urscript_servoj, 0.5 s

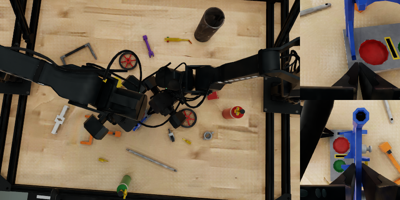R joints -13 110 90 -57 5 24, 113 -62 126, 15 20 -97, 78 -62 -1, 6. L joints 3 115 51 18 -29 -27, 99 18 20, 51 -59 -63, -76 -66 0, 0. Camera 148 21 756, -12 -1 -99, -7 100 0
servoj([-0.2313, 1.9141, 1.5718, -0.9942, 0.0948, 0.4269]) # right
rq_move(236) # right
servoj([0.0594, 2.0062, 0.8965, 0.3104, -0.5027, -0.4759]) # left
rq_move(255) # left

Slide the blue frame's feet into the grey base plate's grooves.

servoj([-0.2174, 1.9239, 1.5854, -1.0029, 0.1083, 0.4421]) # right
rq_move(255) # right
